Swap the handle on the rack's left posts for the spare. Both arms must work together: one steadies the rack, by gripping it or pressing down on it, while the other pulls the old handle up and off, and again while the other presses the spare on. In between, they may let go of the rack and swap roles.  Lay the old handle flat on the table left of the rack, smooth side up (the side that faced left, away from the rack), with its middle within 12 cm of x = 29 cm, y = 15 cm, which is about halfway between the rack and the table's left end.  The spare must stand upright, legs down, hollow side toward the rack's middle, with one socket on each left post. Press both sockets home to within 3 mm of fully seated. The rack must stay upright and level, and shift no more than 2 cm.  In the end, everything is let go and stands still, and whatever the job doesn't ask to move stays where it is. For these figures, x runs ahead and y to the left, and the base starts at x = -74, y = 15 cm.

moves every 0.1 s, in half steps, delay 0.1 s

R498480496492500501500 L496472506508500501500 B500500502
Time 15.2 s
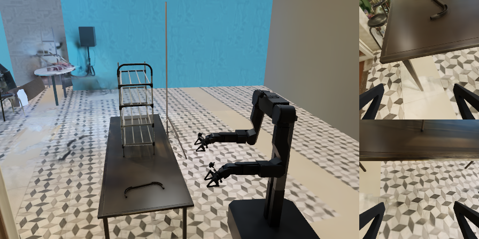C521 R532754763416554502493486599099e649730778 L543754631416553488494512599099e661730632

R495454492484500503500 L493444512514502499500
R491410485473500508500 L481382521526502506500
R485378485465500512500 L466336524533502510500
R479358482461502515495 L458310525535500517495
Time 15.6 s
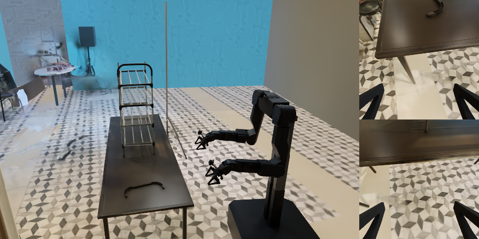C521 R533747761417556493492500600099e649730777 L544746633421561496494499600099e658730632

R478356476459502515495 L462314533537502515495
R484362473457500515494 L471328536537502511495
R485366479457502515500 L472328528537500513500
R487370483457502513495 L472326532541502513500
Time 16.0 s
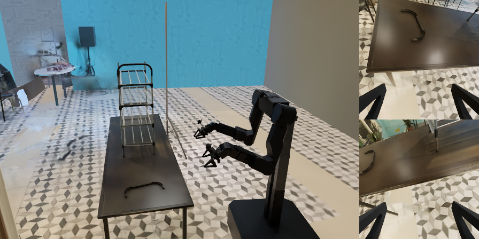C521 R530724756415548477491529595092e643730773 L538715639420559513495473596093e642728635

R488368477455500513500 L472328532539502511500
R487370479457502513500 L474328532539502511494e388446500
R489372481457502513500 L475332534541502511494e391436488
R492374477455500513495 L480338531533504508495
